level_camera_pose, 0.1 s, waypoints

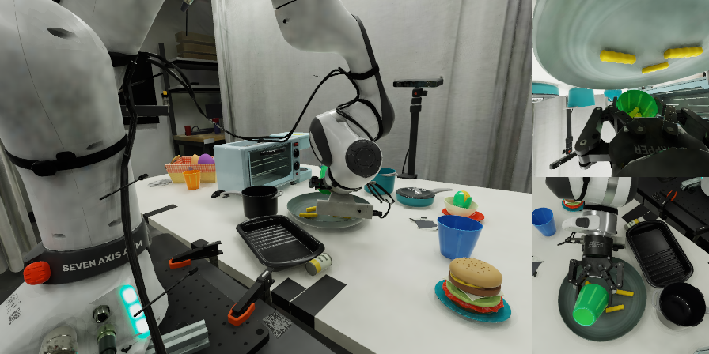R 187 257 783, 3 45 89, -99 -12 9, 79. Camera 337, -2 26 97, 100 6 0
R547564446503545589401488509079

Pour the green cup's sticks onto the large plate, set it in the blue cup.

R547564450503543590400494506038
